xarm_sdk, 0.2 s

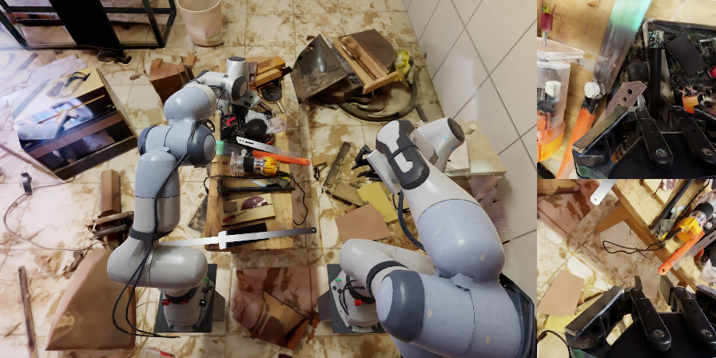R 338 -295 252, 17 44 -88, 65 62 44, 30. L 663 140 44, -27 2 -96, 93 28 -25, 24. Camera -164 11 1118, 48 0 -88, 0 -100 0
right.set_servo_cartesian([338.4, -294.7, 251.6, 153.7, -10.4, 138.7])
right.set_gripper_position(290)
left.set_servo_cartesian([663.0, 140.1, 43.7, -165.2, -5.5, 105.2])
left.set_gripper_position(235)

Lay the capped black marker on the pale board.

right.set_servo_cartesian([338.3, -294.7, 251.4, 153.7, -10.4, 138.8])
right.set_gripper_position(292)
left.set_servo_cartesian([669.9, 134.5, 30.9, -165.5, -4.3, 105.7])
left.set_gripper_position(228)
